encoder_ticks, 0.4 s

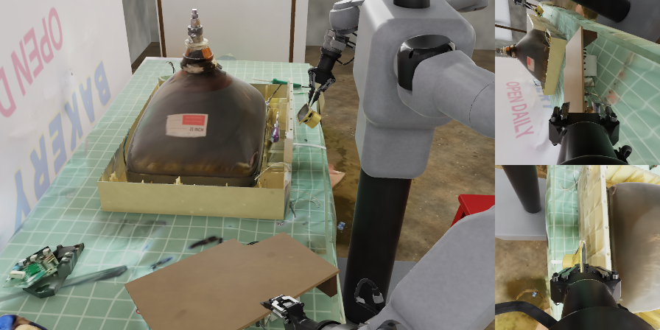R joints -150 50 100 134 -7 9 -59, 174 -404 159, 31 17 -94, 95 0 31, 6. L joints 162 -18 -86 -84 69 -46 -51, 269 472 141, 51 -68 -53, -31 43 -85, 57. Camera 254 1072 843, 7 -84 -53, -100 -8 0
345,2619,3190,3574,1968,2152,1373,6,3888,1845,1064,1092,2834,1522,1462,57

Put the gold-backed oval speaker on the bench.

375,2584,3067,3533,1883,2143,1444,0,3888,1845,1064,1092,2834,1522,1462,56
